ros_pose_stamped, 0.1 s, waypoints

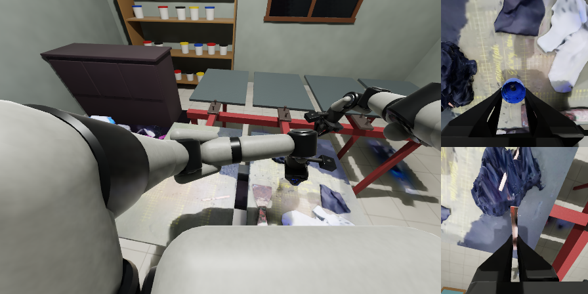R 582 -368 93, -2 20 -98, 99 11 0, 7. L 380 -214 65, -6 -26 -96, -97 25 -1, 39. Base. Camera 65 58 553, 70 0 -72, 0 -100 0
right_pose: {position: {x: 0.5822, y: -0.3681, z: 0.0933}, orientation: {x: -0.664, y: -0.740, z: -0.068, w: 0.075}}
right_gripper: {position: 0.0065}
left_pose: {position: {x: 0.3800, y: -0.2135, z: 0.0645}, orientation: {x: 0.608, y: -0.783, z: 0.084, w: 0.103}}
left_gripper: {position: 0.0392}
base: {forward: 0.0000, left: 0.0000, turn_left: 0.000}

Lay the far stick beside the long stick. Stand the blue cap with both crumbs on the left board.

right_pose: {position: {x: 0.5822, y: -0.3682, z: 0.0935}, orientation: {x: -0.665, y: -0.740, z: -0.064, w: 0.074}}
right_gripper: {position: 0.0000}
left_pose: {position: {x: 0.3862, y: -0.1540, z: 0.0627}, orientation: {x: 0.612, y: -0.780, z: 0.081, w: 0.099}}
left_gripper: {position: 0.0323}
